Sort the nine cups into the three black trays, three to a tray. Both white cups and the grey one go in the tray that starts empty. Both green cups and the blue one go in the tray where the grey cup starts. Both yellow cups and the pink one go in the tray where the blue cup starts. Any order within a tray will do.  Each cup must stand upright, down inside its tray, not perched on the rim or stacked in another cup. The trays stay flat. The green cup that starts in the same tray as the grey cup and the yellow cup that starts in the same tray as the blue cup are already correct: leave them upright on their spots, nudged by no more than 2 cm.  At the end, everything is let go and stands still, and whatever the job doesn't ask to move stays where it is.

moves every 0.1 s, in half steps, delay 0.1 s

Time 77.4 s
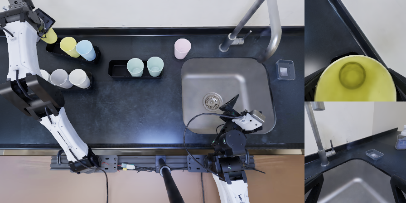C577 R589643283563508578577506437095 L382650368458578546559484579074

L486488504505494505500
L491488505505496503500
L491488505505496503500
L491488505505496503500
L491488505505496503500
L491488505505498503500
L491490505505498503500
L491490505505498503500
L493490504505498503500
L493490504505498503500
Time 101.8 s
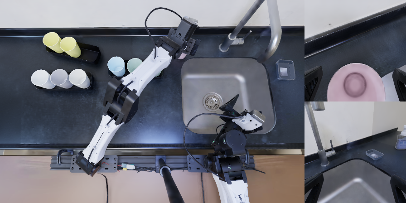C577 R589643283563508578577506437095 L540666363535571562589496454093

L506530507
L506518507499500498500
L505512505499500496495
L505512503499500498495
L505506503499500498490
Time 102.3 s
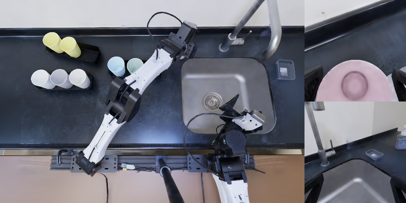C577 R589643283563508578577506437095 L540672363534572560589497454090

L505504503499500498490
L503504503499500498490
L503502503499500498490
L503502503499500496490
L505502503499500496490
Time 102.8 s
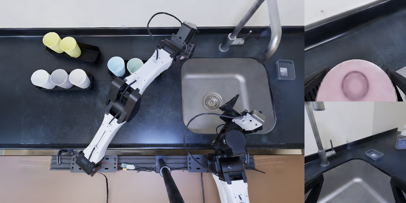C577 R589643283563508578577506437095 L540672363534572560589497454073

L503502503499500498495
L503502503499500498495
L500474500501498496495
L495446495501498496505
L485406491505494495500
L474366488506490492500
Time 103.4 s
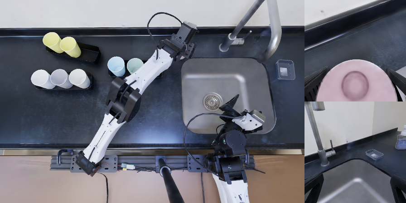C577 R589643283563508578577506437095 L540672363534572560589497454073

L453334488508478490500
L459340492511480489500
L467362499513482488500
L452370498510474491500
L431396496503468495500
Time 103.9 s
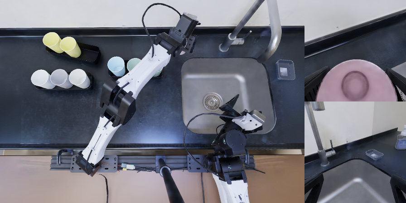C577 R589643283563508578577506437095 L537657361533570564591495458073

L411396493501462498500
L396388497501458498500
L385384497503456497500
L374402502501454498500
L369420506500452500500
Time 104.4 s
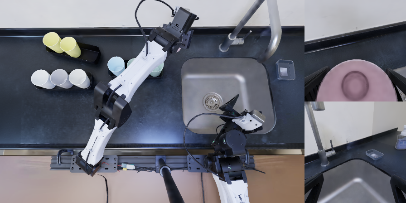C577 R589643283563508578577506437095 L527648360521572566596496474073

L370438501498452501500
L373450497498452501500
L376450494504452499500
L378444493507452496500
L378440493509452495500
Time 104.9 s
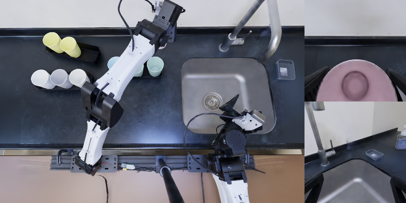C577 R589643283563508578577506437095 L509646362504574567600497497073

L376438494511452495500
L375446488510452497500
L375452482508452500500
L377452483508452500500
L377452483508452500500
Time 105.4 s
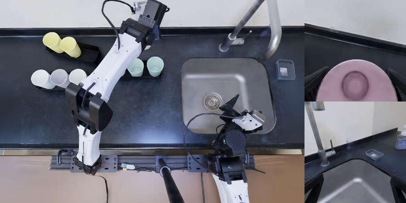C577 R589643283563508578577506437095 L491645361488574566598498521073

L375454480506452500500
L371456474506450500500
L372456472505450503500
L374458469505452503500
L376456469505452503500
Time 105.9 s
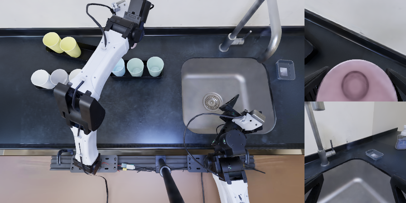C577 R589643283563508578577506437095 L473644362473574562590497543073

L375454467505454503500
L376448469507454502500
L378444470509454504500
L380450470507456504500
L383454471505456505500
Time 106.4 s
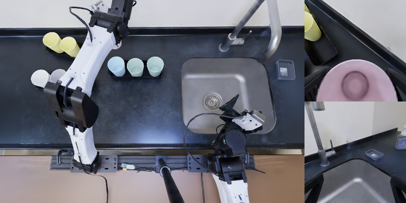C577 R589643283563508578577506437095 L454644361459574553578497563073

L383458471505458505500
L383460473505458505500
L383470473502460506500
L385470473502460506500
L391478477502464508500
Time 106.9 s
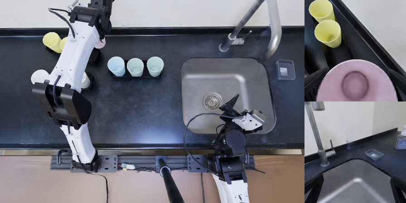C577 R589643283563508578577506437095 L436642360449573545563495578073

L401496479498468509500
L420508480496474507500
L442520484494480508500
L458524489496484507500
L467526492496486507500
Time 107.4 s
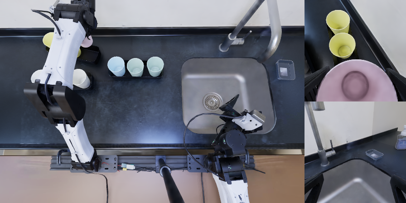C577 R589643283563508578577506437095 L423641359444573540552494585073

L467526494496486507500
L465528493496486507500
L465528493496488507500
L465522493498488507500
L467522492498488507500
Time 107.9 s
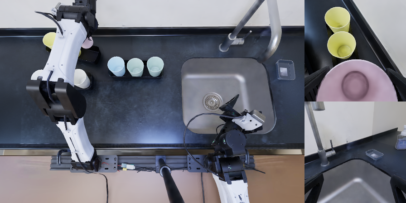C577 R589643283563508578577506437095 L422645361443573538551495586073

L469524492496488507500
L470522489496488507500
L472518487496490507500
L471512485496490507500
L471508485496490507500
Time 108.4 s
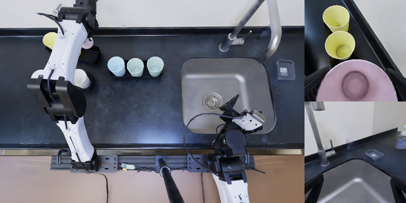C577 R589643283563508578577506437095 L422648361443573538551494586073

L471504485498490507500
L471504485498488507500
L471504485498490507500
L471504485496490507500
L471504485496490507500
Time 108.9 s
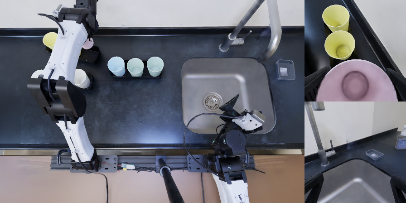C577 R589643283563508578577506437095 L422648362443573538551494586073

L473504482496490507500
L473504482496490507500
L473504482496490507500
L473504482496490507500
L471504483496490507500
L475502484496490507500
L482502488497492505500
L491502490497494503500
L493502489
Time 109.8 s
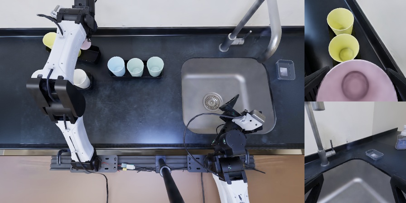C577 R589643283563508578577506437095 L419648361441572536548495588073

L493502489
L494502491
L494502491
L494502491
L493502489
L493502489
L494500491
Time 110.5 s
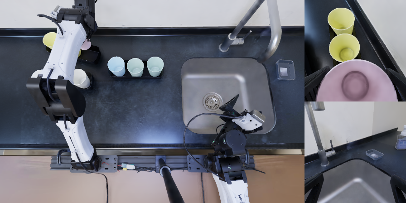C577 R589643283563508578577506437095 L419648361440572536547496588073

L494500493
L494500493
L493518498501498502500
L490534503506498500500
L490560503
L493562504508498500500
L494548510513500501500
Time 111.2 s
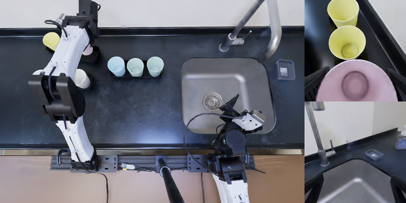C577 R589643283563508578577506437095 L418658359440573532547499588073

L497544511513500501500
L496538509511500501500
L496532509509500502500
L498526507506500500500
L497526503
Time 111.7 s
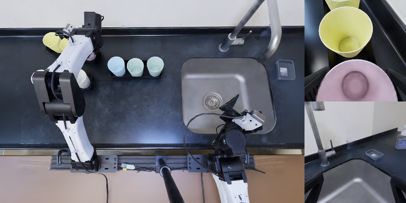C577 R589643283563508578577506437095 L418669358440572534547497588073

L496520501501500502521
L496516499499500502521
L496510501499500502513
L496508499
L498508499
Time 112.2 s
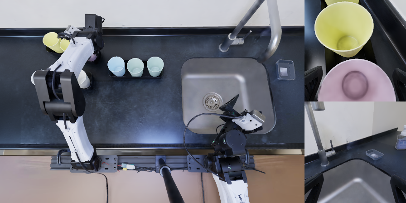C577 R589643283563508578577506437095 L418671359440572535547496588093

L496508499
L496478493
L495450489
L495410483496500501500
L493370481
L497344480
L501338471504498501500
L511354464504498501500
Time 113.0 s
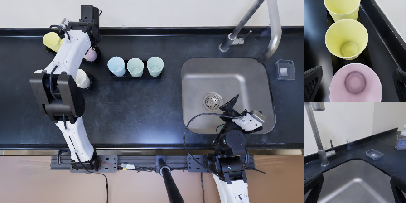C577 R589643283563508578577506437095 L418660359439572533547498588093

L523374461504498501500
L525402462506500500500
L531420469506502500500
L522432475506502500500
L512440482508500500500
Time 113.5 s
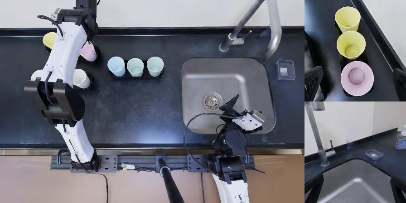C577 R589643283563508578577506437095 L421647356439572534546498589093

L504442484508500500500
L505444486508500500500
L505444486510500499500
L505442488510500499500
L505444488510500499500
L505444488510500499500
L505444488510500499500
L505444488510500499500
L505444488510500499500
L505444488510500499500
L505444488510500499500
L504448491510500499500
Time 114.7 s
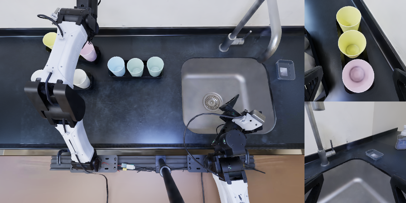C577 R589643283563508578577506437095 L421645355439572533546498589093

L505460495508500500500
L503482497
hold
L502510499
L502510499
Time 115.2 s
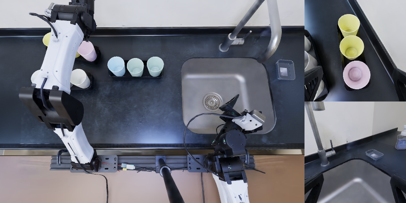C577 R589643283563508578577506437095 L422638354439571537546493589093

L502510501
L502510501
L502510501
L502510501
L502510501
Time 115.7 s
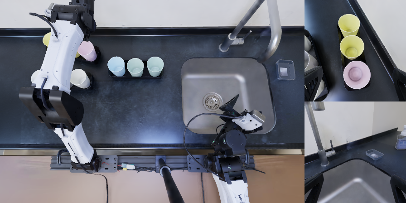C577 R589643283563508578577506437095 L422638354439571537546493589093

L502510501
L502510501
L502510499
L500510500
L500508500
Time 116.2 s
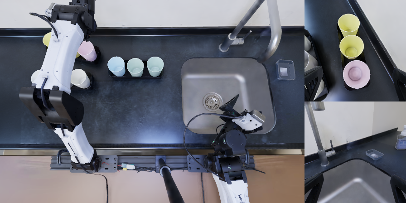C577 R589643283563508578577506437095 L422638354439571537546493589093

L500510500
L500510500
L498510501
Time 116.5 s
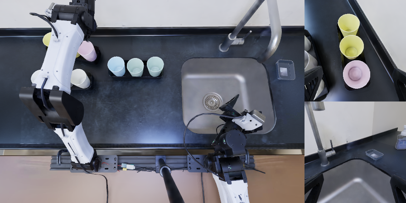C577 R589643283563508578577506437095 L422638354439570537546493589093

L498510501
L500510500
L500510500
done
